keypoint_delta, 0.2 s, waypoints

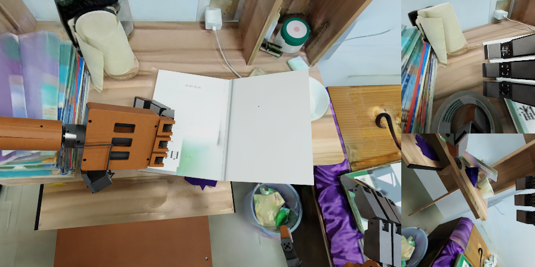R 280 524 -16, -32 71 63, -92 -7 -39, 114, tips -129 -32 146, -226 -162 111, -203 -195 108, -176 -221 95. L -143 561 190, -55 65 52, 68 -1 74, 36, tips -135 63 126, -130 103 127, -108 131 126, -83 155 113. Camera 601, 8 94 34, 100 -9 0

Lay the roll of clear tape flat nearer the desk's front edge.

R498501500500500500500501500t500500500m500500500r500500500 L500466498502500504495500496t500499501i493506501m493507501r494507501
